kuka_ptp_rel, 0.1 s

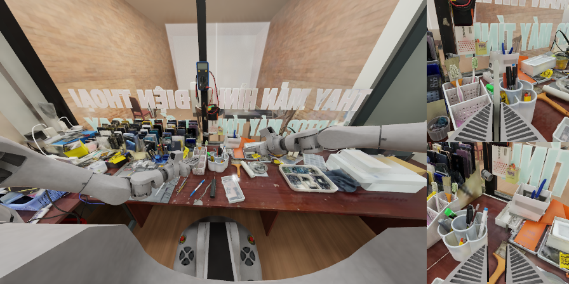R joints 21 -79 -128 -119 87 -14 -9, 381 -183 207, 69 42 -58, 52 -85 0, 26. L joints -6 67 146 -115 -69 -33 23, 338 123 157, 81 -50 -30, -53 -85 1, 8. Base. Camera -235 25 618, 86 0 -50, 0 -100 0

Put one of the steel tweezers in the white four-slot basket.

R: GRIP(26.5)
L: PTP_REL {A1 3.59, A2 -1.82, A3 -1.68, A4 3.13, A5 1.71, A6 -4.74, A7 1.25}
L: GRIP(4.2)
